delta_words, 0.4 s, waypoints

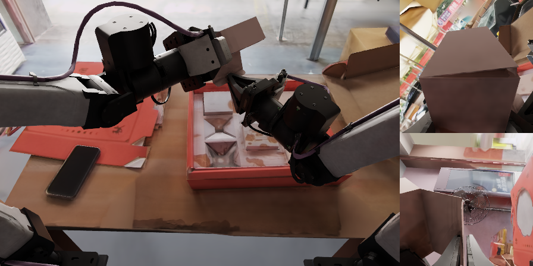R 59 336 471, -59 -16 79, -7 99 15, 5. L 27 259 468, 78 1 62, 37 79 -49, 43. Camera 579, -2 73 69, 100 3 0

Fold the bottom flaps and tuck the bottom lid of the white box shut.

R right 4 down 16 near 3 ccw 1 close 1 L left 5 down 16 away 7 tipnear 15 tipright 11 close 5
